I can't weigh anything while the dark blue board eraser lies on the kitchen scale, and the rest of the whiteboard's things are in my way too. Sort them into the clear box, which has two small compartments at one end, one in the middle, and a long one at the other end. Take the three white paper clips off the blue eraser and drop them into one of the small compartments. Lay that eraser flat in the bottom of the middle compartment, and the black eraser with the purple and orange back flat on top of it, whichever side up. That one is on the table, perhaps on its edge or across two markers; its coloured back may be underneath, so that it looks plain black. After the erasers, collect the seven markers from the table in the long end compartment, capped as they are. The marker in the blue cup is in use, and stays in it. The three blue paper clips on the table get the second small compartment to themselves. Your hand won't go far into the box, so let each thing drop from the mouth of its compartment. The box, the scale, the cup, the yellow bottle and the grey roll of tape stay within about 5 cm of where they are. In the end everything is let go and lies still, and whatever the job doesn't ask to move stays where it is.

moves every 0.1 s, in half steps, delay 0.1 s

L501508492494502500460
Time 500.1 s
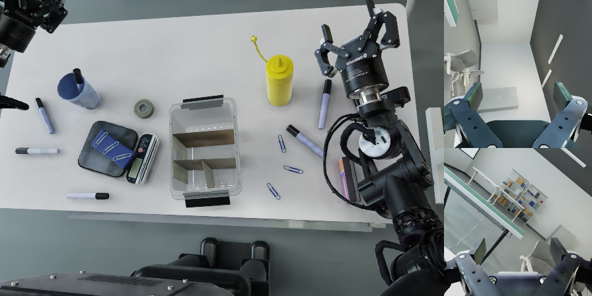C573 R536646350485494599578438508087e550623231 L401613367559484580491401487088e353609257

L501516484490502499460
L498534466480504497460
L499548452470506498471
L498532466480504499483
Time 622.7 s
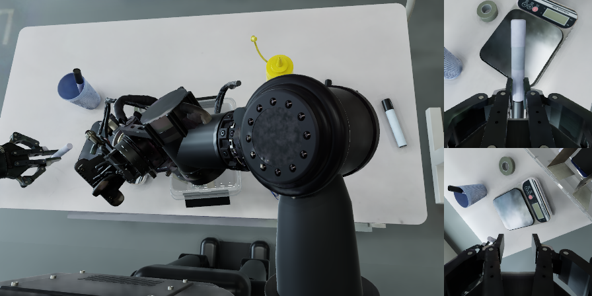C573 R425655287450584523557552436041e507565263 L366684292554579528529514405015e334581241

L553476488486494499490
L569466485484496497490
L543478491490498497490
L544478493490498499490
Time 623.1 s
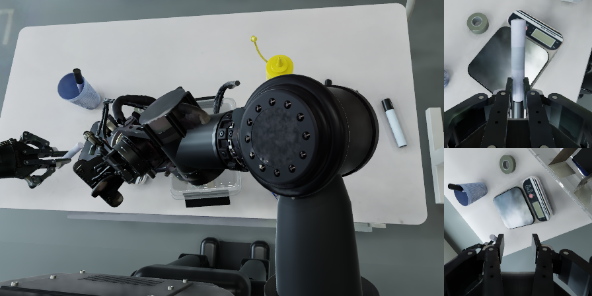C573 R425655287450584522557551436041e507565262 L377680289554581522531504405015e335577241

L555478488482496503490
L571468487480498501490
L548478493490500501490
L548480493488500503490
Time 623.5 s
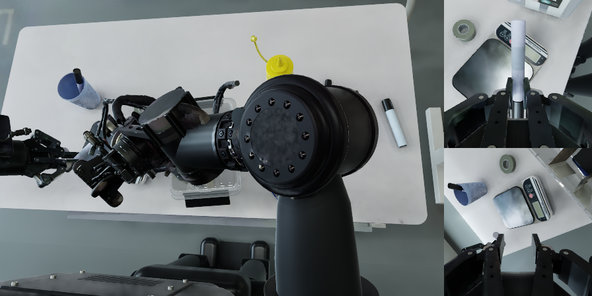C573 R424655287450584522557551436041e506565262 L387676287552584513534494406015e336574243

L557480488480496507490
L575472487480500507490
L548482493488502505490
L540484495490500505490e526482528
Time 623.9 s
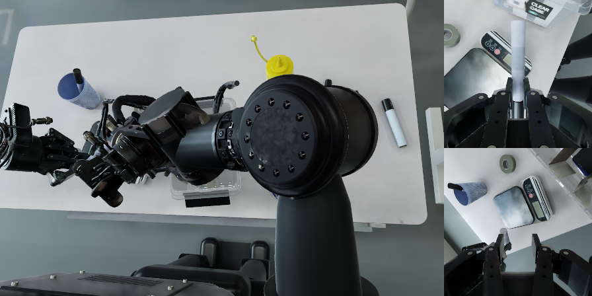C573 R424655287450584522557551436041e506565262 L397672284548588504536484408015e340572248

L540486491486498507490e530482530
L543484491488502507490
L536488494490500505490
L528490496492500503490
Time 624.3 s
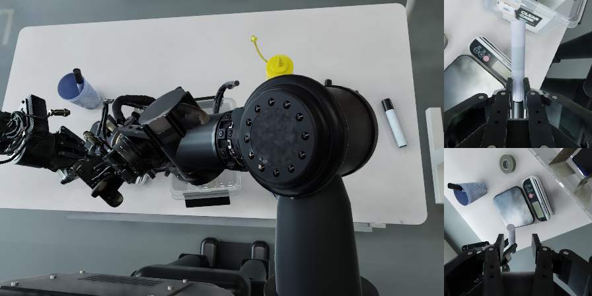C573 R424655287450584522557551436041e506565262 L404670283544590496539477411015e345570253

L520492499496500502490
L516494499496500502490
L516494497496500502490
L516494497496500502490
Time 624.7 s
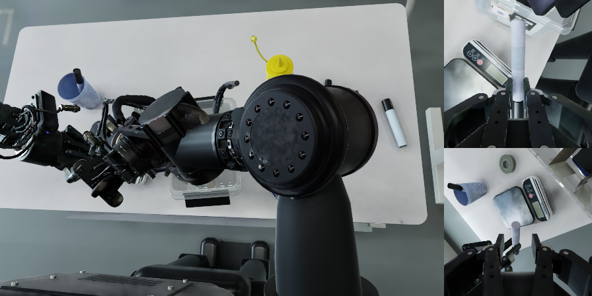C573 R424655287450584522557551436041e506565262 L408668282543590493539475412015e347569255

L514494499496500502490
L516494497496500502490
L510496499
L504498500
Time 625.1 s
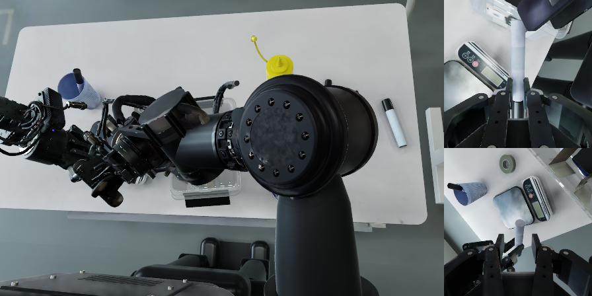C573 R424655287450584522557551436041e506565262 L410667282541591491540473412015e349569256

hold
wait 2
R496504500
R494510502
R488520503
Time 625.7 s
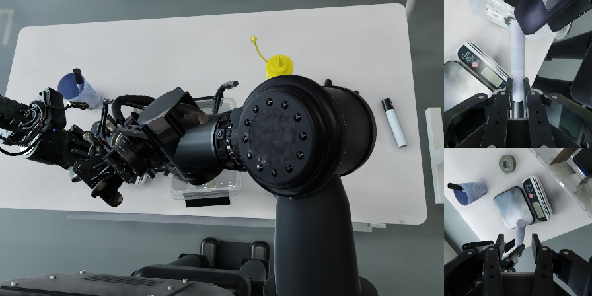C573 R424656287450584522558551436041e505566263 L410667281541591491540473412015e349568257

R486524505
R488518503
R490516503
R490514503502500502500
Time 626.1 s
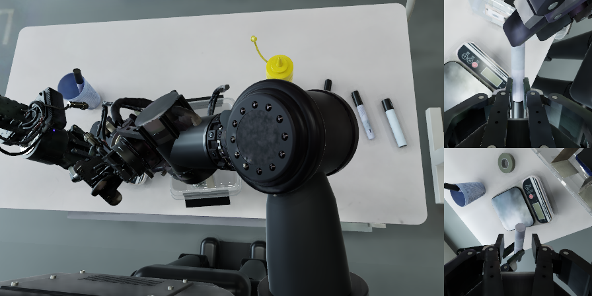C573 R422660288450584522558551436041e503569263 L410667281541591491540473412015e349568257

R490514503
R492514503
R494510504
R494510502
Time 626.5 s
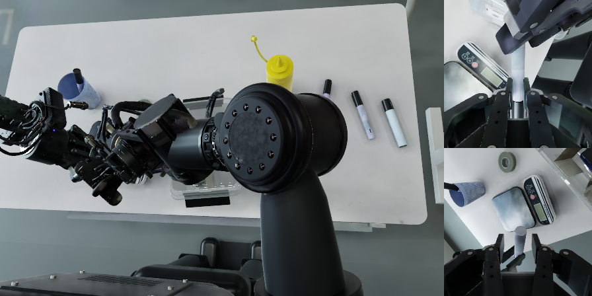C573 R420662288450583523557552437041e501571264 L410667281541591491540473412015e349568257

R492512503
R494508500
hold
R500500500500502500460
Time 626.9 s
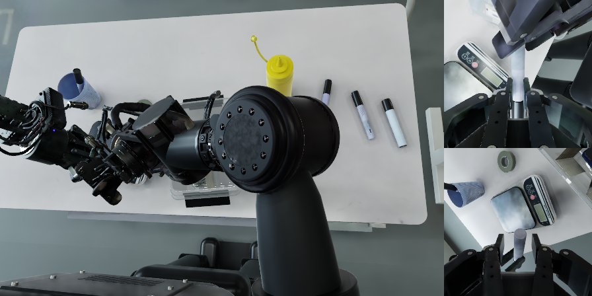C573 R419664288450583523557552437041e500572264 L410667281541591491540473412015e349568257

R500500500500502500460
R500500500500500500471
R498498500500500500485
R498498500500500500485
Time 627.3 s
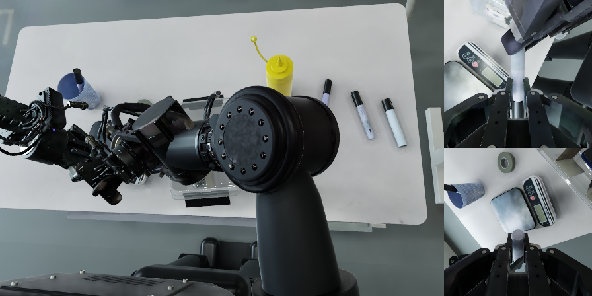C573 R420664289450584523557552436016e500572264 L410667282541591491540473412015e349568257

R498498500500500500485
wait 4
L502500500500500500525
L502500500500500500525
L500500500500500500521
L498500500500500500505
hold
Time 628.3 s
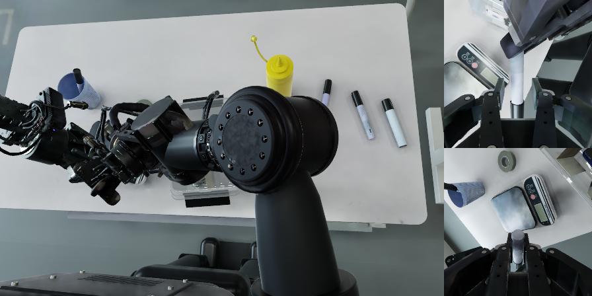C573 R419663288450583523557552436016e501572264 L411667281542590491540473412038e349568256

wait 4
R514502505498504500490 L494492502
R525502510494508502490 L492484503
R547502519488514503490 L482472507502500502500
R564502524484518503490 L475464512504498502500
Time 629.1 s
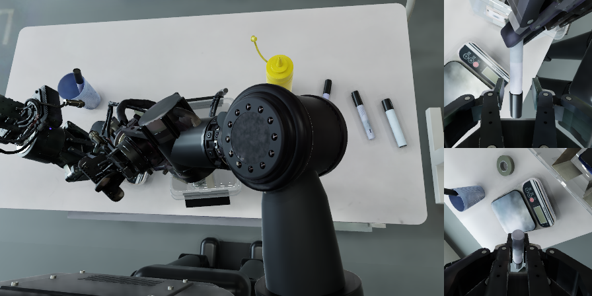C573 R423663291450583522553550432016e504572264 L409664282541591491540474412038e348567255

R554502520486516501490 L479470511506498502500
R554502520486516501490 L473482520512498503500
R562502524484518503490 L464488529518496505500
R566502530484520503490 L462488531518494505500
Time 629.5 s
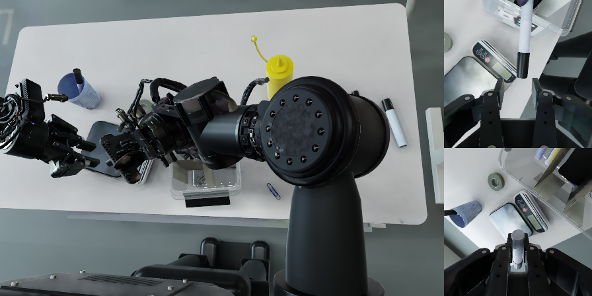C573 R435663295451585520544543421016e513572264 L403660286539592500542482411038e345564250

R566504528484522503490 L460490533520494505500
R568506527484522503490 L455494539524496506500
R564506526484520501490 L456496535522496506500
R562514526484520501490 L456496535524494506500
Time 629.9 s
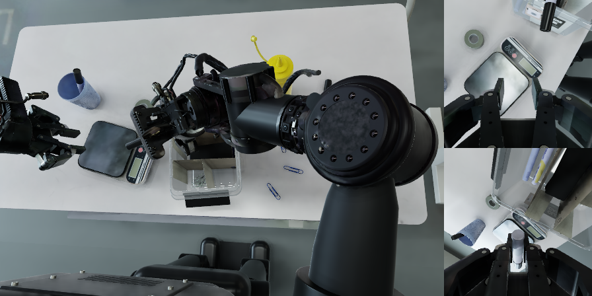C573 R448664300452586517531535411016e521573263 L394659294534593516545498411038e341564244

R562522526484522501490 L455494539526494506500
R558526522486520501490 L458496533522494505500
R551530519486518503490 L460498531520494505500
R547534517486516501490 L464500527518494505500
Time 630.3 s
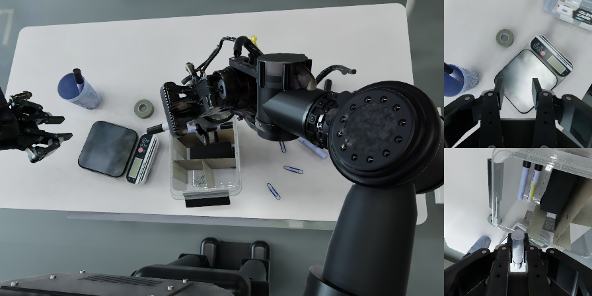C573 R458668305453587515518526405016e526576262 L386657302529590533548516414038e337564239

R543534515488514501490e500514502 L467498522516496505500
R531524510490510501490e496506502 L477500516512498503500
R522524505494506498490 L485502511508498501500
R512522503496506500490 L488502507504498502500
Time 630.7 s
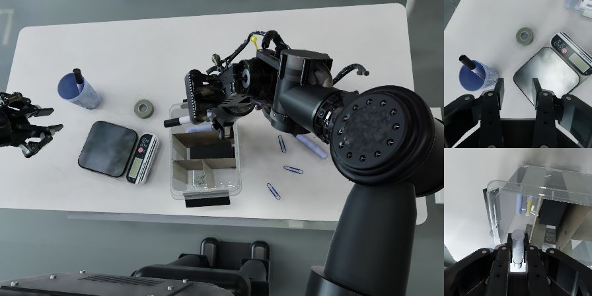C573 R465673309454588513510520403016e526578263 L381657306526587542549526417038e336565237

R512524499496504500490 L490502505504498500500
R510518499496504500490 L492502505
R508516497 L490502503502498502500
R506514498496502500490 L492500503
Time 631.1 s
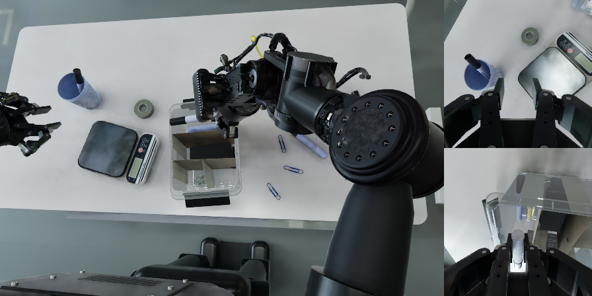C573 R467676309454588513507518402016e526581263 L379657307526586545550528418038e335566236

R504516498e486502505
R502518496e484502505
R500512498
R498504500
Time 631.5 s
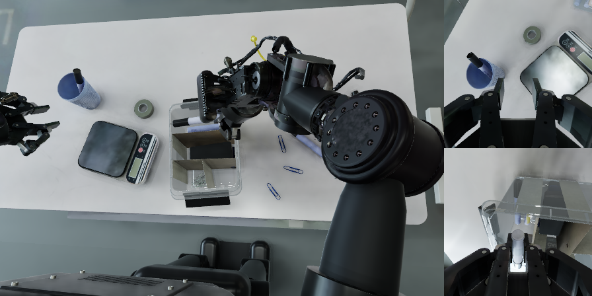C573 R468679309454588512506517402016e525581263 L379657307525586545550528418038e335566236

hold
R500504496
R500504494
R500504496
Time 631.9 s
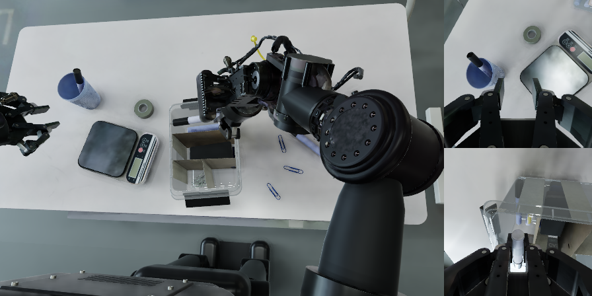C573 R468679309454588513506517402016e525581263 L379657307525586545550528418038e335566236

hold
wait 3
R500500498500500500514
R500500500500500500513
R500500500500500500511
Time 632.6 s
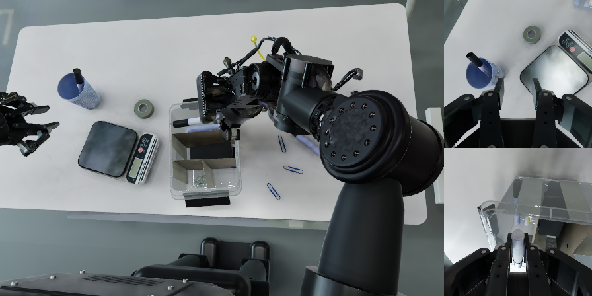C573 R468679309454588512507517402025e525582263 L379657307525586545550528418038e335566236

hold
hold
hold
hold
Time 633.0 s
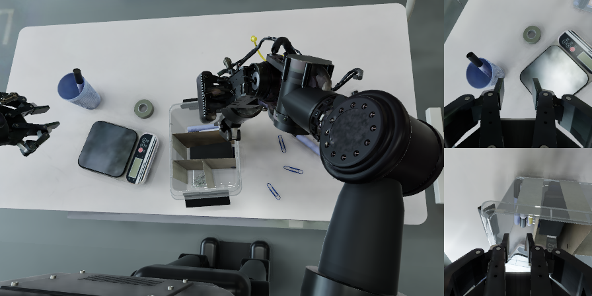C573 R468679309454588512507517402027e525582263 L379657307525586545550528418038e335566236

hold
hold
R502492500
R504484500
R524478500498508498500
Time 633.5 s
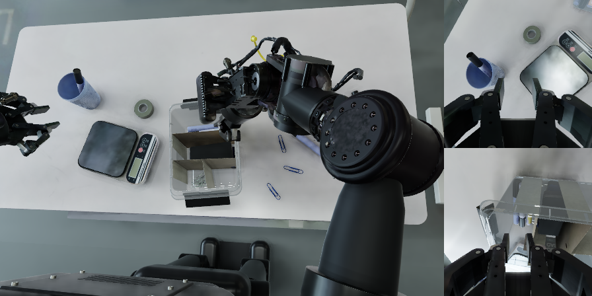C573 R468678308454588512507517402027e526581263 L379657307525586545550528418038e335566236

R540480497496514498500
R558494498496522498514
R570510497494528498514
R560514496494522498509
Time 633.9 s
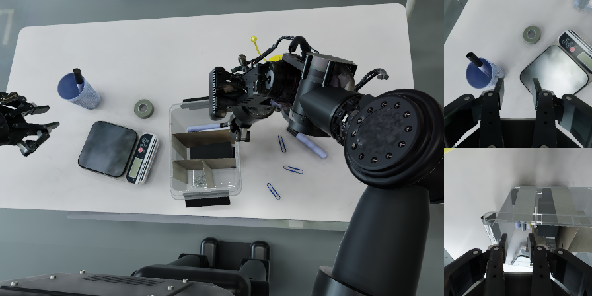C573 R478677308456589515493513401038e531578261 L379657307525586545550528418038e335566236

R560518494494522498500e523494488
R566520496494526498500e525496486
R564516496496524498500
R564518496496526500500
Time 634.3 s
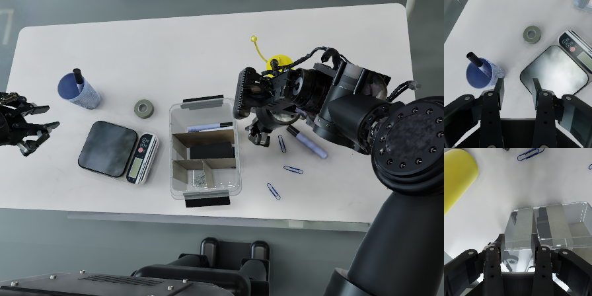C573 R490681306460590518478509403040e537578258 L379657307525586545550528418038e335566236

R570522491494528500500
R566522492494524498500
R564522494494524498500
R568526495494528500500
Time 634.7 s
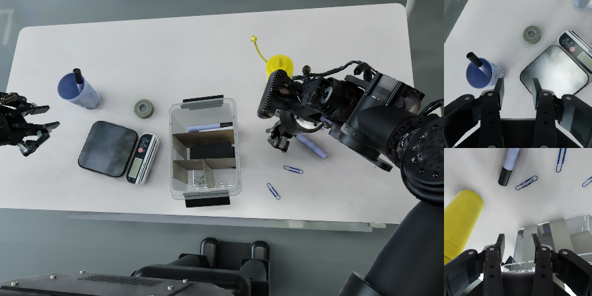C573 R501685305463590521461505408040e543579255 L379657307525586545550528418038e335566236

R564524496496526500500
R556536494496526500500
R548544495496526500500
R544544495496524500500
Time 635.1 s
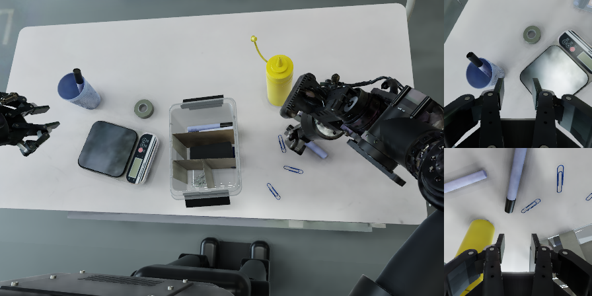C573 R513692304467591524445502417040e546583253 L379657307525586545550528418038e335566236

R530536498498520500500
R522532501498514500500
R514528499498510502500
R508522501500508502500
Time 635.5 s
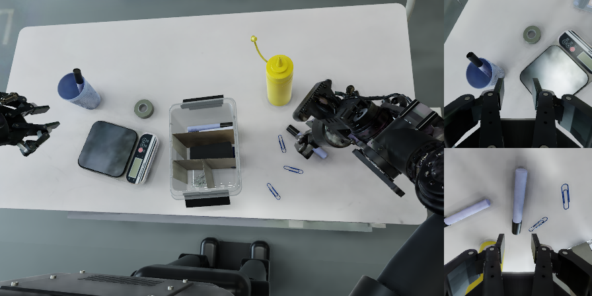C573 R518698303469591526436501423040e547588252 L379657307525586545550528418038e335566236

R506518500500508500500
R504514502500506500500
R502508502
R502508502500504502500
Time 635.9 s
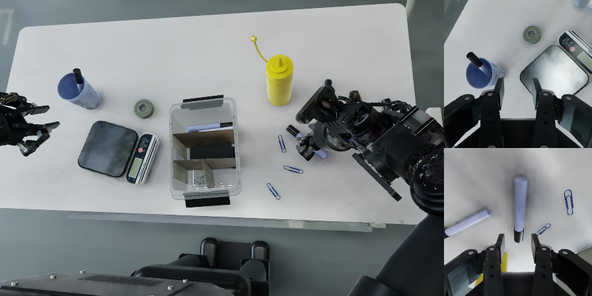C573 R519701303471592527433501426040e547591252 L379657307525586545550528418038e335566236

R502510502
R504514502500504500500
R500510502
R498504502
